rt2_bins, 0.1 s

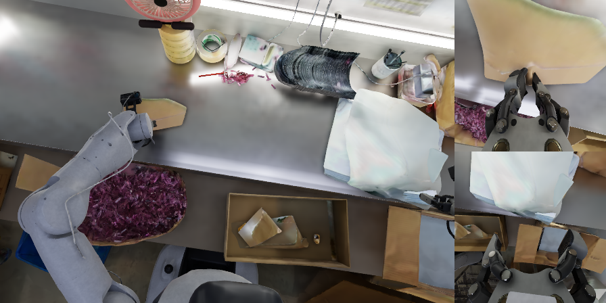R 445 -617 267, 44 -2 -90, 20 -97 12, 120. L 554 355 26, 30 13 -95, 39 -92 0, 8. Camera 300 59 1071, 19 -3 -98, 16 -98 6

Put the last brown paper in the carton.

0 128 128 128 128 128 128 0 123 119 144 125 130 123 255
